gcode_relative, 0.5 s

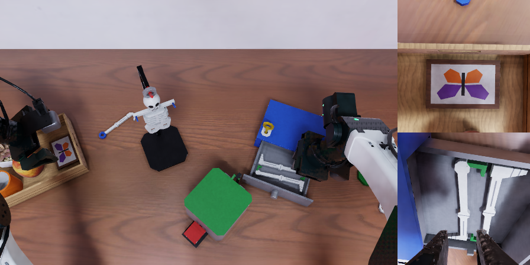R 351 -239 69, 14 23 -96, -96 26 -8, 25. L 408 387 80, 18 -39 -90, -89 -45 2, 96. Camera 74 -4 803, 44 1 -90, 0 -100 -1

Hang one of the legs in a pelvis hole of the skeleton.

T1 G91 G1 X-0.7 Y-0.3 Z-0.2 A0.0 B0.0 C0.0 S24.0
T2 G91 G1 X0.2 Y0.0 Z-0.1 A-0.1 B0.0 C0.0 S96.2
